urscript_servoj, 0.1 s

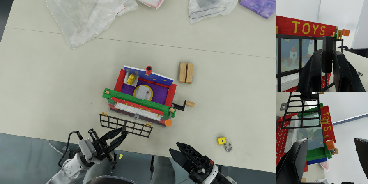R joints 34 -58 -28 -33 -5 -52 14, 166 -111 208, 50 87 -2, 24 -12 96, 59. L joints 24 37 -22 -47 -26 -14 -12, 185 35 174, 69 -68 25, -73 -67 16, 12. Camera 141 -16 837, 24 4 -97, 17 -98 0
servoj([0.5917, -1.0120, -0.4844, -0.5816, -0.0837, -0.9142, 0.2441]) # right
rq_move(72) # right
servoj([0.4167, 0.6522, -0.3863, -0.8176, -0.4612, -0.2500, -0.2135]) # left
rq_move(219) # left

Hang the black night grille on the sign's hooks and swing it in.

rq_move(71) # right
servoj([0.3476, 0.6253, -0.4318, -0.8131, -0.4814, -0.1899, -0.2048]) # left
rq_move(255) # left
